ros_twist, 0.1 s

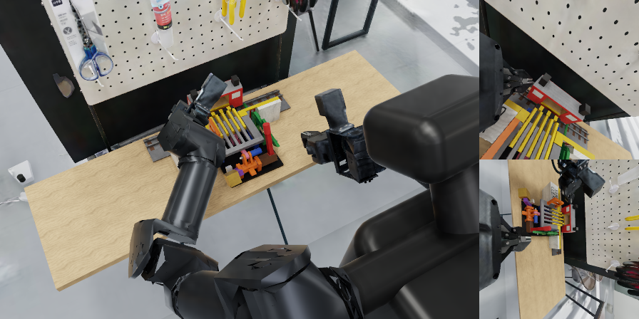R 392 -83 280, 76 0 -64, 0 -100 0, 0. L 653 127 220, 77 -21 -60, -58 -60 -54, 0. Camera -75 335 1080, 50 -26 -83, -45 -89 0

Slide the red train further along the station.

right_twist: {linear: {x: 0.000, y: 0.000, z: 0.000}, angular: {x: 0.00, y: 0.00, z: 0.00}}
right_gripper: {position: 0.000}
left_twist: {linear: {x: 0.003, y: -0.075, z: 0.015}, angular: {x: -0.26, y: 0.25, z: 0.16}}
left_gripper: {position: 0.000}
